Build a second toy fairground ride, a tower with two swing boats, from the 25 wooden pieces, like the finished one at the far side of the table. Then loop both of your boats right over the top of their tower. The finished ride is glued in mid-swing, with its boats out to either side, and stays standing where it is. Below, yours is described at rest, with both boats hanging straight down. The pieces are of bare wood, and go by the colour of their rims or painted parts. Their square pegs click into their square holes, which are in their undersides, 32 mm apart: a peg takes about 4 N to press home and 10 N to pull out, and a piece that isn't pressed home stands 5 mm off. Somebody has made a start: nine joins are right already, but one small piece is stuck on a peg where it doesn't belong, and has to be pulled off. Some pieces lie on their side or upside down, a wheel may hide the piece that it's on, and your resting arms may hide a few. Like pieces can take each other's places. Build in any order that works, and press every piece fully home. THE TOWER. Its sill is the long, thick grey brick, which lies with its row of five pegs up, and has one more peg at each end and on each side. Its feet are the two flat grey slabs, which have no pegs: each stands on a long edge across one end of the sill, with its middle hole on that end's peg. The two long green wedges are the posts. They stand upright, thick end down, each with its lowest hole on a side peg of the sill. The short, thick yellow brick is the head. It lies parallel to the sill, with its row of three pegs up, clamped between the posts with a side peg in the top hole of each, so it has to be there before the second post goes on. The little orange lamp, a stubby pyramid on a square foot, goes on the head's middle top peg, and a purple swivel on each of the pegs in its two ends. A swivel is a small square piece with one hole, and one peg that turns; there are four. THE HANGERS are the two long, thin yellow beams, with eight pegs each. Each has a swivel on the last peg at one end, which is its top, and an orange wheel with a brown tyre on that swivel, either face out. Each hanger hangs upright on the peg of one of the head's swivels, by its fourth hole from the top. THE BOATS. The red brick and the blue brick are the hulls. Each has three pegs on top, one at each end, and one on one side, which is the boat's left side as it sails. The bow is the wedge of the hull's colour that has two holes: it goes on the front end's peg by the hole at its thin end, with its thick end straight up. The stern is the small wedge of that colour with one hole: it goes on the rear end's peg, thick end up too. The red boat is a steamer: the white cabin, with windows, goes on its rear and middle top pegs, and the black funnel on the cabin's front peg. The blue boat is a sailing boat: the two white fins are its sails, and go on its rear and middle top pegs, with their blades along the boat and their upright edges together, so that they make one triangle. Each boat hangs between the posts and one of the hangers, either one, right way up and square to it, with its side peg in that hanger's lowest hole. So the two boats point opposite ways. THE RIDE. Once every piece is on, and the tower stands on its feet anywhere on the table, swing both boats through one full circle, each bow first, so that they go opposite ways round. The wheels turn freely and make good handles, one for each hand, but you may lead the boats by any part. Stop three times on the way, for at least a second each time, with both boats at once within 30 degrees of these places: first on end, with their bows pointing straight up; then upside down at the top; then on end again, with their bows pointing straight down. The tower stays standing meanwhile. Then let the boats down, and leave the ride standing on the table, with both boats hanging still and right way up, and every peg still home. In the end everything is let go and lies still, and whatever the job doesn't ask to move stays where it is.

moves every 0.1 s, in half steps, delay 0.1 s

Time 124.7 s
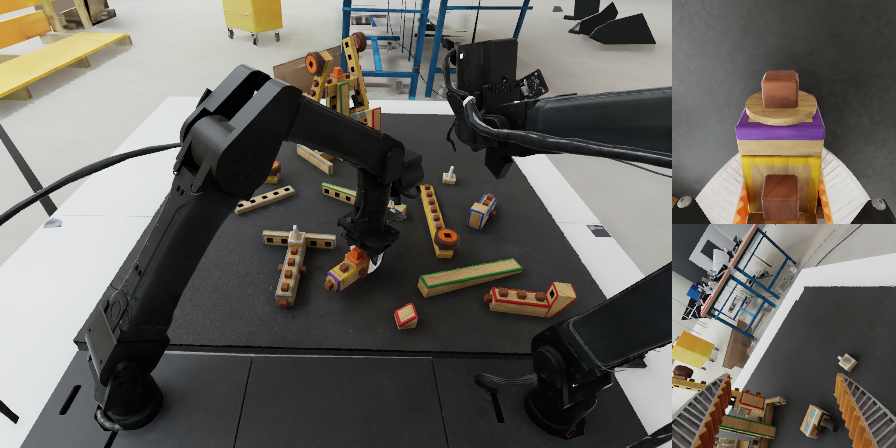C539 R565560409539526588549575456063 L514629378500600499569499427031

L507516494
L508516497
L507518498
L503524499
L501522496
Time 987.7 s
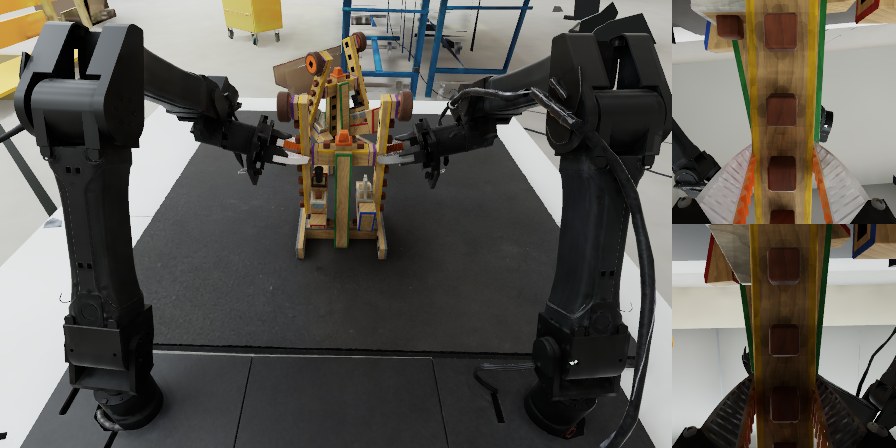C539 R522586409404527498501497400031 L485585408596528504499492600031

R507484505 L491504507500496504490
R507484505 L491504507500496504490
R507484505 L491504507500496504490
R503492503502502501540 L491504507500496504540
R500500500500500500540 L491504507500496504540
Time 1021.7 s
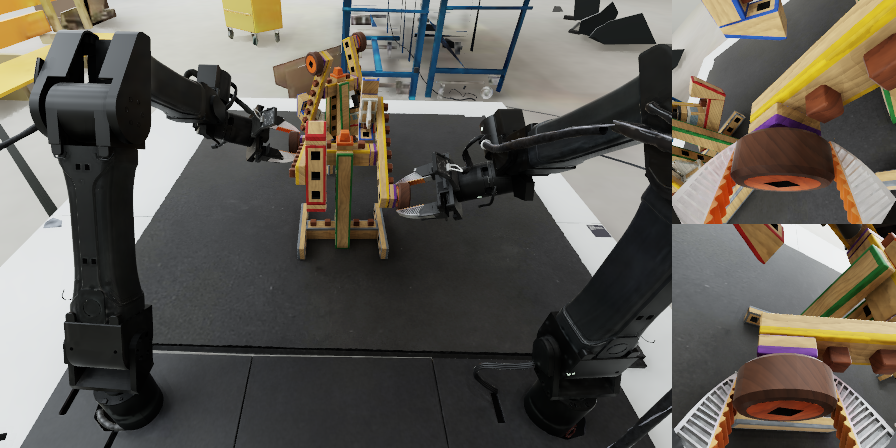C539 R530594385413542526504453588051 L478590432587541528499558419051

R497452492 L499472508490502498490
R497470497494500500490 L498488506490502498490
R496486499494500498490 L496504505492502499490
R496500499494500498490 L496512505494502500490
R496504500494498498490 L496512505
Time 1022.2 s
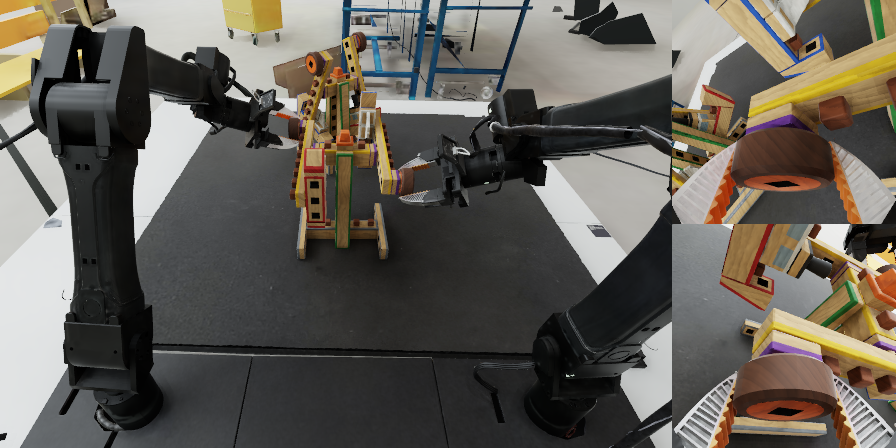C539 R530586384413541527505452588051 L478584432587541526498556417051

R497504501 L495512507
R497502503 L497514507
R497504503 L497514507
R497504503 L497514507
R497504503 L497514507
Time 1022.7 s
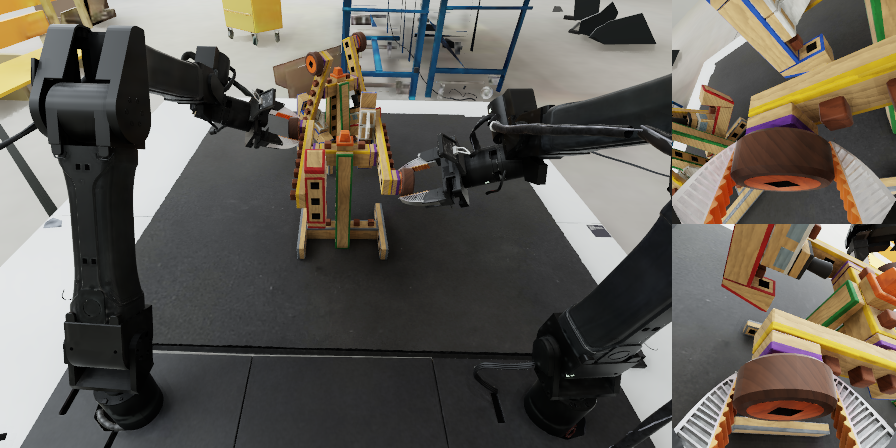C539 R530586384413541527505454588051 L478584432587541526498556417051

R497504503 L497514507
R497504503 L497514507
R497506503 L495514507
R497506503 L496516505
R497510503 L496516505
R497510503 L496512505
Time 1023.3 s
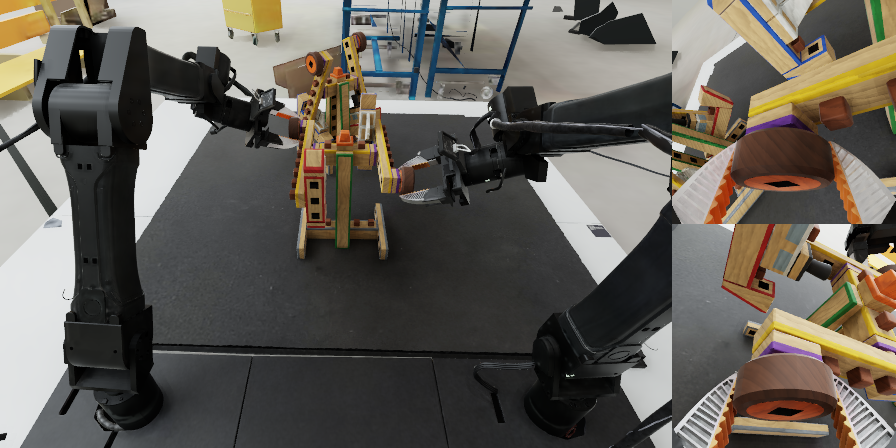C539 R530585384413542526505454589051 L478584433588541525498556417051

R497510503 L496512505
R497510503 L494512504
R497510503 L496512505
R499508502 L497512503
R499504502 L497512503
L497512503
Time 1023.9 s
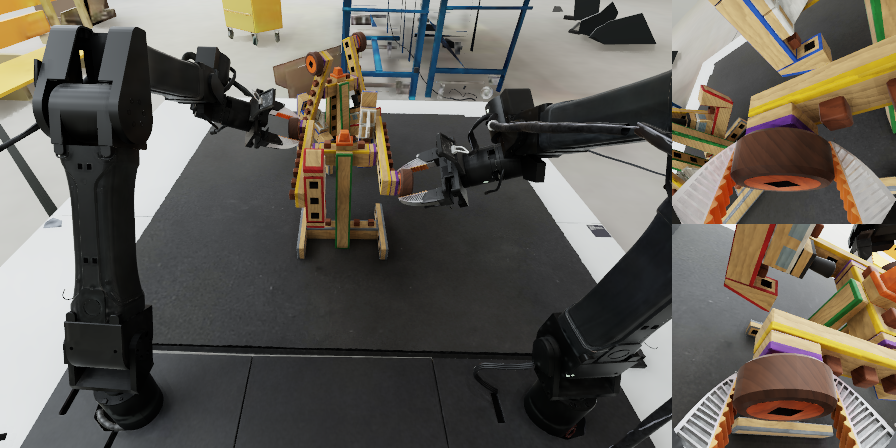C539 R529586384413542525504455589051 L478584433588541525498556417051

L497512503
L497512503
L497510503
L497508503
L497502503
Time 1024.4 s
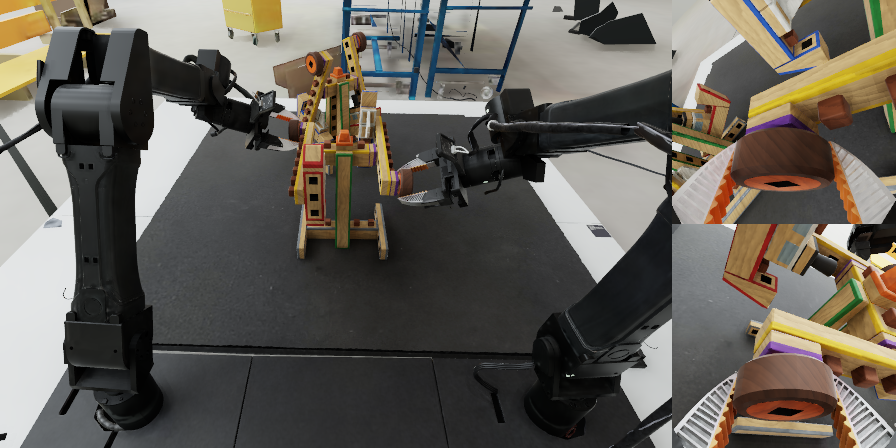C539 R529586384413542525504455589051 L478586433588541524498555416051

L497498503
L497496503
L497498503
L497498503
L497498503
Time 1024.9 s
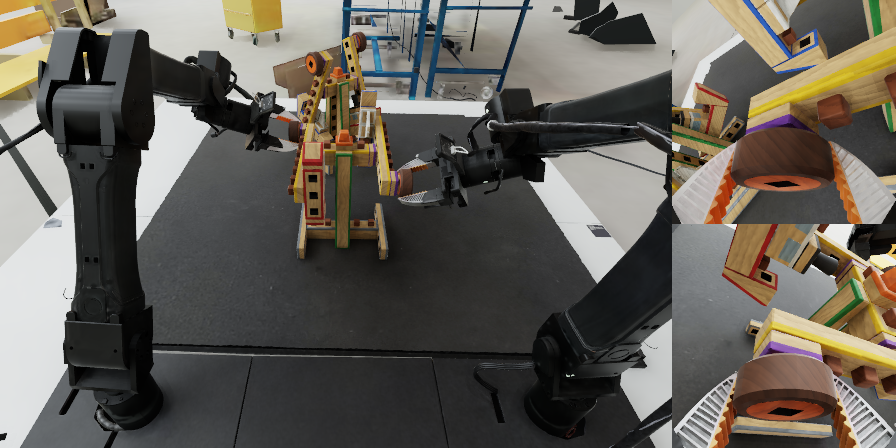C539 R529586384413542525504455589051 L478586433588541524497554416051

L497498503
L497498503
L497498501
hold
hold
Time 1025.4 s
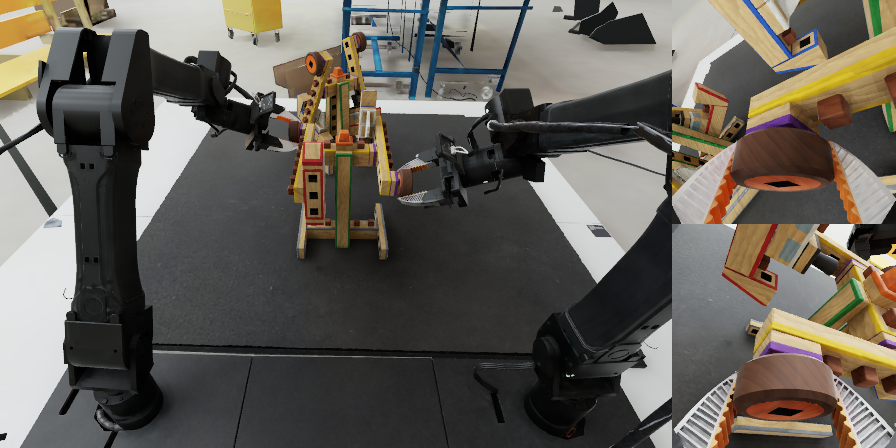C539 R529586384413542525504455589051 L478586433588541524497554416051

hold
hold
hold
hold
hold
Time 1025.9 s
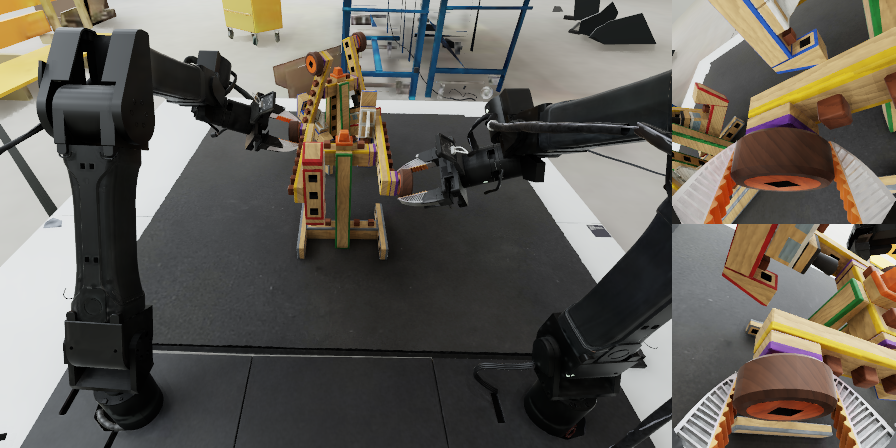C539 R529586384413542525504455589051 L478586433588541524497554416051

R501482503 L500478500
R501462503 L501460498
R501446509 L500444494
R501440509 L499432487
R501438513 L499428476
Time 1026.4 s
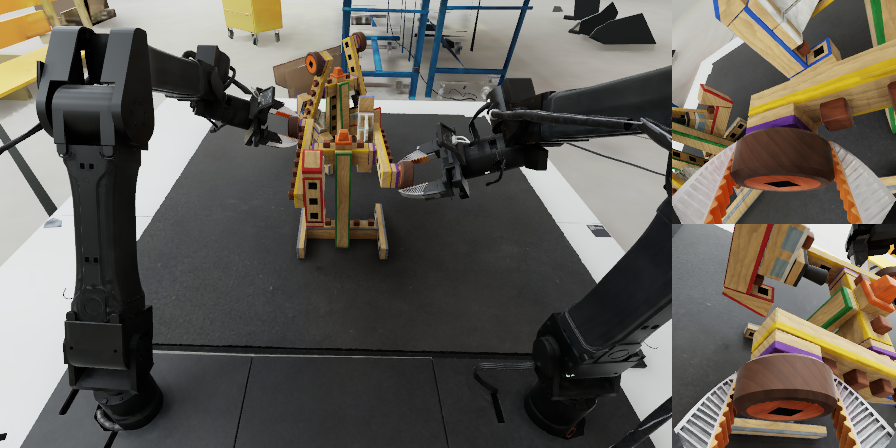C539 R529582385413543525504456590051 L478583433588542524498554416051

R502438518 L500418468
R503442527 L501410458
R504452529 L502410451
R503466531494502500490 L501418447
R505472532491502501490 L501432441
